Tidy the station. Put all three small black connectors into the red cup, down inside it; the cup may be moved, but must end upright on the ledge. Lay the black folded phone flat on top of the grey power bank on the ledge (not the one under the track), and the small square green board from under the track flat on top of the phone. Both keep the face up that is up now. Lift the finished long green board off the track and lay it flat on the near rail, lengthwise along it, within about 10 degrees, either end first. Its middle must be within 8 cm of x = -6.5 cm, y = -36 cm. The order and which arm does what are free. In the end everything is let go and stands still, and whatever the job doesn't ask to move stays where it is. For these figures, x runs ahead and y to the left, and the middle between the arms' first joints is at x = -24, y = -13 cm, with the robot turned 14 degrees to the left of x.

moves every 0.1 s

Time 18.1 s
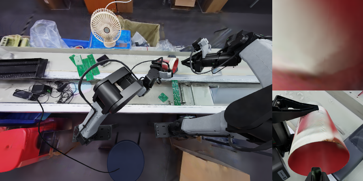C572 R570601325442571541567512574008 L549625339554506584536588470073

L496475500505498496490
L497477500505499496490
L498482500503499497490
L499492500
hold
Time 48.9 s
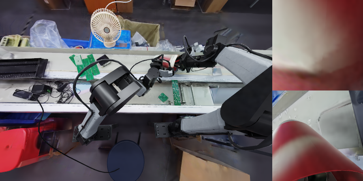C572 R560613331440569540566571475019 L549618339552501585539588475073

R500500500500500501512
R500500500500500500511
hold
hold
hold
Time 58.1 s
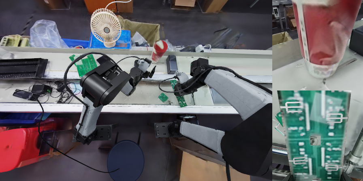C572 R573633291501600500597499525044 L528629341556510583583499444097

R498496487500482500490 L455473492502488496500
R498496489501485499490 L463474497503490496500
R498496490501485499490 L462474501503489496500
R498497489500484499490 L461476501502489496500
R498497487500482500490 L453477500501488497500
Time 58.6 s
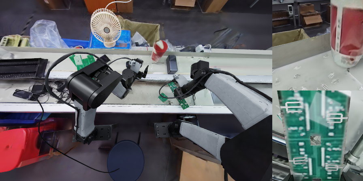C572 R572633287501600501591498542044 L514626339546511588589498454097

R499497489500485500490 L463477501502490497500
R498497489500485500490 L462477501502490497500
R499497489500484499490 L461480499501490497500
R498498487500482499490 L453481498500489498500
R499498489500485500490 L462482500501491497500
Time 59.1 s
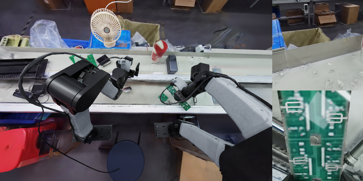C572 R571633284502600501582498557044 L498622340534511593594497466097

R498498488500485500490 L463483499501491498500
R498498488500484500490 L462487498500491498500
R498499486500482499490 L455486497499489499500
R499498489500485499490 L463486498499491499500
R499499488500485500490 L464487497499491499500
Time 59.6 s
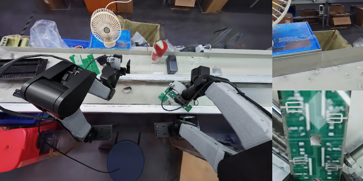C572 R571632280502600501571498571044 L484618341524511597597496477097

R498499488500484500490 L463491496498491499500
R497500486500482500490 L454494495497490499500
R497499488500485500490 L464494496497492499500
R498499488500485500490 L466493496498492499500
R498500488499484500490 L465492495497492500500
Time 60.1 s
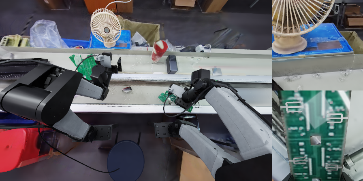C572 R570633277502600502558497582044 L469616342511513599599496489097

R497500486499482500490 L458493494497491500500
R497500488499485500490 L465494494497493500500
R497500487499485500490 L468495494497494500500
R497501487499484500490 L467497494496494500500
R497501485499482500490 L460496493496492500500
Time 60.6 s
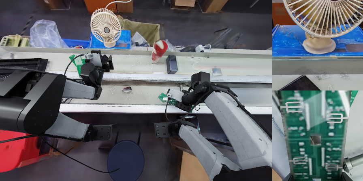C572 R569633274502600502542497591044 L454613342499515599600496501097

R498501488499485500490 L468496494497494500500
R498501488499485500490 L470497493497494500500
R498502487499484500490 L469497493496494500500
R497503485499482500490 L462495494496493500500
R497502487499486500490 L469494494497494500500
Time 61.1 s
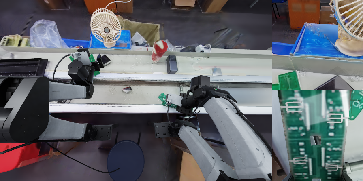C572 R569634270502600503525497597044 L438612341487518597599496514097

R498503488499485500490 L470493496498494500500
R498505489499484500490 L469491498498494500500
R498507488499482500490 L461487499498493501500
R498505491499486500490 L469486499500494501500
R499508495500490500490 L470487499499495501500
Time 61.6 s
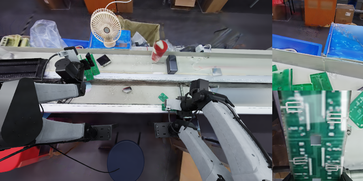C572 R568636267502600502509498600044 L423611340477521595597496525097

R500512498500492500490 L469489498498494501500
R500516499500493500490 L462487499498493501500
R500512501501495500490 L469486498500494501500
R501506503502497500490 L471486498499494501500
R501502503502498499490 L471488498499495501500
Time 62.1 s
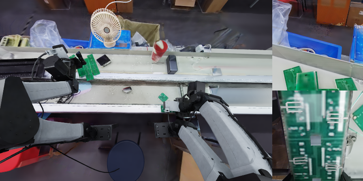C572 R568640266501600501504499600044 L410610340468524591594496534097

R501501502 L467486499499494501500
R500500501 L468486498499494502500
L476490499498495501500
L483494499498497501500
L485495499498497501500
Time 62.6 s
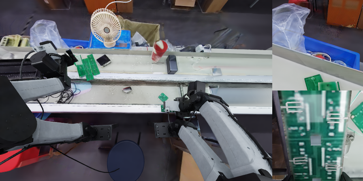C572 R568640266502600502503498600044 L399606340460524588591497542097

L486496498498498501500
L488497499498498500500
L490498499
L491499500498498500500
L491500500
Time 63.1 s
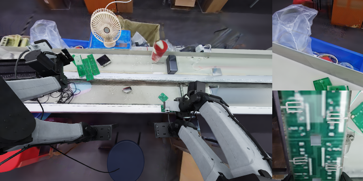C572 R568640266502600502503498600044 L394605340457525587589498545097

L491499500
L493499499
L497498499
hold
hold
L500498500
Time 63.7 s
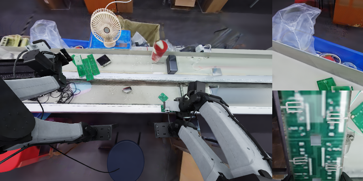C572 R568640266502600502503498600044 L392606340456526586589498546097

L500498500
L500497500
L499497500
L499496500
L499496500
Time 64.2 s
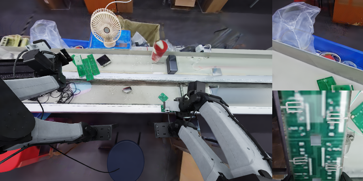C572 R568640266502600502503498600044 L392606340457526586589499545097

L500496500
L500497500
L500497500
R500501499500500501507 L500497500
L500497500
R500501500500500500514 L500497500
R500500500 L500497500
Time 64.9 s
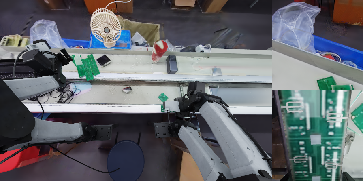C572 R568640266502600502502498600052 L392606340457527586589499545097

L500497500
R500500500500501500493 L500497500
R500500500500500500507 L500498500
R500500500500500500509
R500500500500501500508
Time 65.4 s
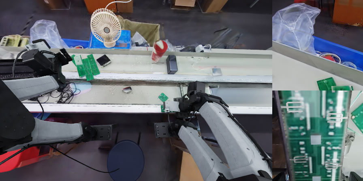C572 R568640266502600502502498600063 L392605340457526586589499545097

hold
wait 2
R499482501501501501500
R498464501
R486461510502504503535
R473467515501507506535
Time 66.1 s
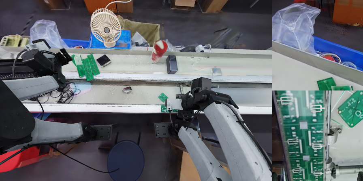C572 R567631270503600507502493600088 L392605340457526586589499545097

R462480514499509509519
R471487509498510508500
R471490514500512507500
R468492520501512507500
R461492527502512508500
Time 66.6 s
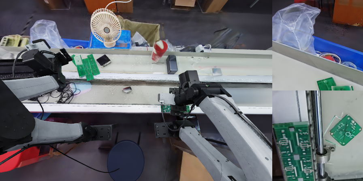C572 R555628274496600504509497600097 L392605340457526586589499545097

R470493525503511507500
R469492528505512507500
R466492530506512508500
R459492535506512509500
R467493530506511508500
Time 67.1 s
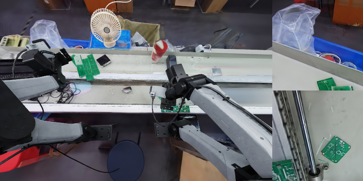C572 R543628282491599506519496598097 L392605340457526586589499545097

R466492531506511508500
R463492532506511508500
R456491536506511509500
R465492531506509508500
R464491531506510509500
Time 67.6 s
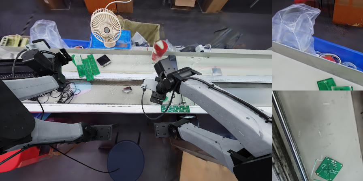C572 R532627290487599510529494595097 L392605340457526586589499545097

R462491532506510509500
R455491536506510509500
R463491531505508508500
R463491531505509509500
R461491531506509509500
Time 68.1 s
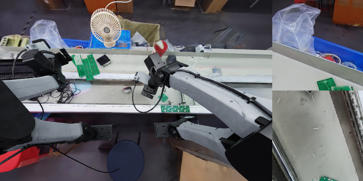C572 R521626298483598514539493592097 L392605340457526586589499545097

R454491534506509510500
R462492529506508509500
R463491531506509509500
R461490532506509509500
R454490537506509509500
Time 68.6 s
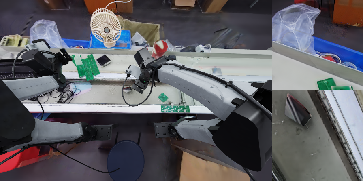C572 R509626306478596518547494588097 L392605340457526586589499545097

R462491531506508508500
R463491531506508508500
R462491531506509508500
R455491536507510508500
R462492530506508507500
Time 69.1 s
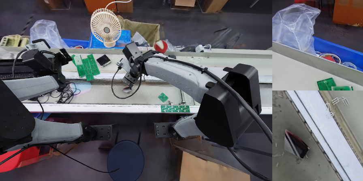C572 R497625314474594522554495584097 L392605340457526586589499545097

R463492530506508507500
R462491532506509508500
R455490537507510509500
R463492530507508508500
R463492529507508508500
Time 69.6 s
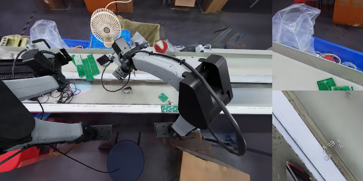C572 R484625323471591528562496578097 L392605340457526586589499545098

R462491531506509508500
R454490536507510508500
R462491530506508507500
R464493527506508507500
R465493528506509507500
